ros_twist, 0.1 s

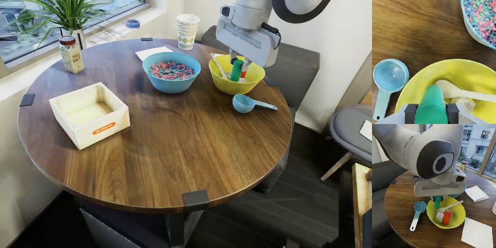R 564 -84 103, -1 1 -100, 89 -46 -2, 28. Camera 404 527 410, 33 -66 -67, -85 -51 9

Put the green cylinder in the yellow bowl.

twist: {linear: {x: -0.003, y: 0.000, z: -0.024}, angular: {x: 0.00, y: 0.00, z: 0.00}}
gripper: {position: 0.023}
